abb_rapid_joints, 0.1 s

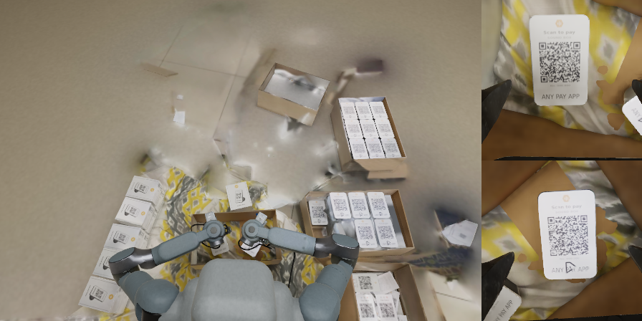R joints -16 59 -56 107 129 16 85, 343 -66 181, 16 -7 -98, -48 -88 -1, 101. L joints 35 -49 34 -113 -120 6 -85, 338 130 180, 17 5 -98, 36 -93 2, 101. Camera 27 -15 1568, 48 3 -88, 5 -100 -1
T_ROB_R: MoveAbsJ [-16.1,58.7,-55.6,107.3,128.7,16.3,85.2], vmax, fine, tool0;
T_ROB_R: g_MoveTo 101.4;
T_ROB_L: MoveAbsJ [35.4,-48.8,34.4,-113.0,-120.1,5.7,-85.0], vmax, fine, tool0;
T_ROB_L: g_MoveTo 101.4;

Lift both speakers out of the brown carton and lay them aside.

T_ROB_R: MoveAbsJ [-19.7,60.7,-58.1,99.7,126.6,16.0,79.3], vmax, fine, tool0;
T_ROB_L: MoveAbsJ [36.5,-50.6,38.2,-105.0,-117.0,5.4,-78.6], vmax, fine, tool0;
